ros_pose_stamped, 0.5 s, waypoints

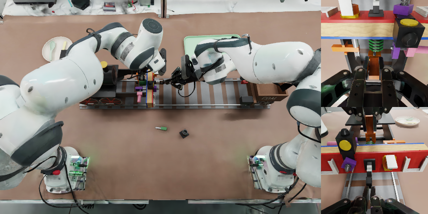R 389 -10 140, 2 81 -58, 100 -2 1, 4. L 389 131 207, 3 23 -97, -100 1 -3, 17. Camera -92 21 1039, 35 1 -94, 0 -100 -1
right_pose: {position: {x: 0.3891, y: -0.0104, z: 0.1397}, orientation: {x: -0.632, y: -0.625, z: -0.330, w: 0.318}}
right_gripper: {position: 0.0041}
left_pose: {position: {x: 0.3887, y: 0.1308, z: 0.2072}, orientation: {x: -0.699, y: 0.705, z: 0.071, w: 0.092}}
left_gripper: {position: 0.0170}

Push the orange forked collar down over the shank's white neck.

right_pose: {position: {x: 0.3862, y: -0.0095, z: 0.1436}, orientation: {x: -0.627, y: -0.627, z: -0.331, w: 0.323}}
right_gripper: {position: 0.0039}
left_pose: {position: {x: 0.3838, y: 0.1318, z: 0.2064}, orientation: {x: -0.701, y: 0.704, z: 0.069, w: 0.086}}
left_gripper: {position: 0.0004}
